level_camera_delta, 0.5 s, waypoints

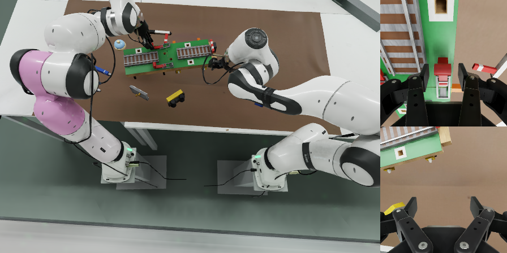R 151 848 542, -16 94 30, 98 18 -5, 82. L -194 934 747, 26 97 3, -16 1 99, 46. Camera 1042, 1 95 30, 100 -1 0

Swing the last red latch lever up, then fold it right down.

R500500500500500500501 L502502499502500500499
